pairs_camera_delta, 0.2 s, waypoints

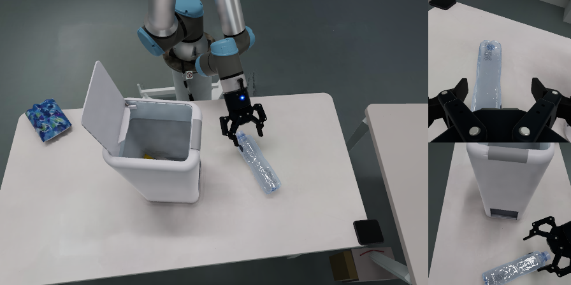R 112 -3 988, 29 93 23, -88 35 -31, 88. Camera 1000, 1 -45 -89

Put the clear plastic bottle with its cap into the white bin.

position x=-7 y=-20 z=+37 rotation rx=+0.9 ry=+3.1 rz=-1.4 grip=+1
